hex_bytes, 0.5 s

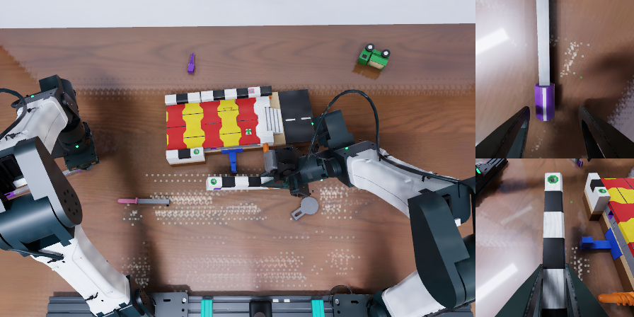R 44 719 219, -86 51 -7, -9 0 100, 22. L -399 768 292, -22 97 -7, -39 -3 92, 51. Camera 794, -2 93 35, 100 2 0

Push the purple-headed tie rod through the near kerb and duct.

800800800800800800FFF7EF80C7F17FA7F780A709
